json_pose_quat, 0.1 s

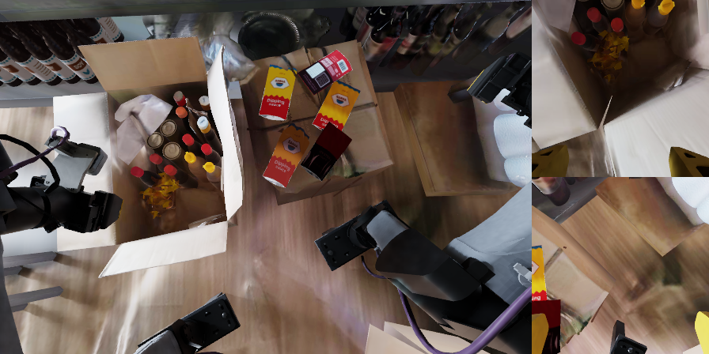R 89 -460 640, 20 -41 -89, -90 -43 -1, 93. L 312 212 541, 18 -14 -97, -69 -72 -2, 60. Camera 97 -30 1026, 20 -10 -97, -49 -87 -1
{"right": {"position": [0.089, -0.460, 0.640], "rotation": [0.123, 0.820, -0.520, 0.203], "gripper": 0.093}, "left": {"position": [0.312, 0.212, 0.541], "rotation": [0.031, 0.921, -0.373, 0.110], "gripper": 0.060}}

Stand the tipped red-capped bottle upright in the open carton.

{"right": {"rotation": [0.123, 0.820, -0.521, 0.203]}, "left": {"position": [0.303, 0.209, 0.551], "rotation": [0.045, 0.918, -0.375, 0.124]}}
